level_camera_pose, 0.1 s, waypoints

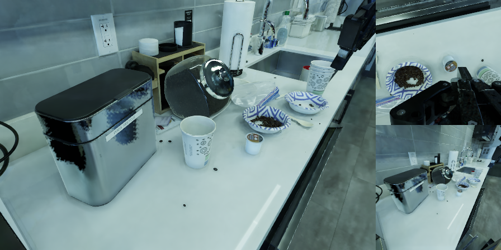R 303 139 447, -23 97 -1, -75 -18 -63, 0. Camera 408, 1 54 84, 100 -1 0
R576535362477597499425482437000

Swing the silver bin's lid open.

R554536360471596504433483428000
